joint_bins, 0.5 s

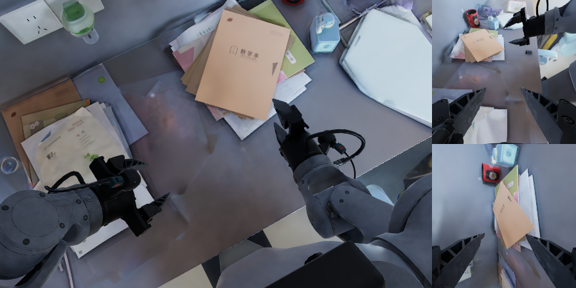R joints 33 66 -102 -134 103 -30 -9, 276 -206 115, 88 -9 -46, -46 4 -89, 74. L joints 26 -7 -5 -137 -49 35 -30, 253 83 199, 10 -60 -79, -99 -16 0, 66. Camera 133 17 837, 20 -11 -97, -47 -88 0

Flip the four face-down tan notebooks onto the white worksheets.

130 128 128 128 128 128 126 229 128 128 128 128 128 128 128 205
